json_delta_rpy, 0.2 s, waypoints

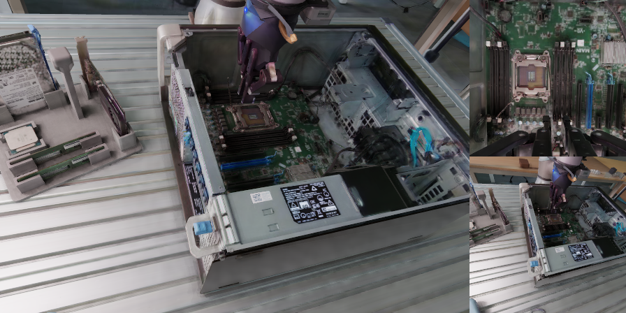R 376 -71 141, 0 0 -100, 100 2 0, 14. Camera 737 -264 497, -52 30 -80, 27 95 18

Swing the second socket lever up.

{"arm": {"position": {"x": -3.5, "y": -0.7, "z": -59.8}, "rotation": {"roll": 0.0, "pitch": 0.1, "yaw": -1.4}, "grip": 0.16}}
